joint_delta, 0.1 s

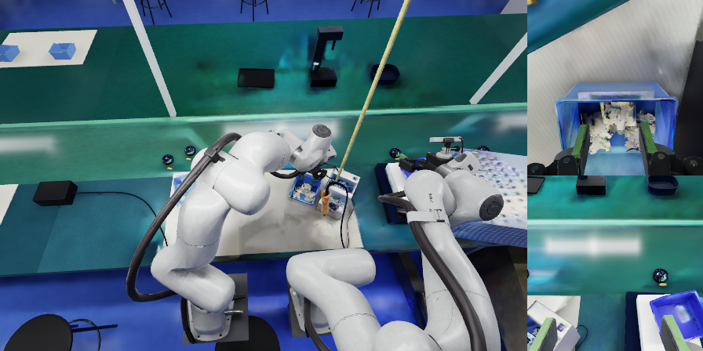R joints 3 -57 -57 -152 -1 154 -53, 352 -546 390, 84 1 -55, 1 -100 0, 86. L joints -30 29 -14 -109 12 138 -25, 462 -236 85, 3 0 -100, -42 -91 -1, 44. Camera -178 6 1176, 52 -3 -85, -6 -100 0

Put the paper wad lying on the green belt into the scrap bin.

L523422479488458427529501
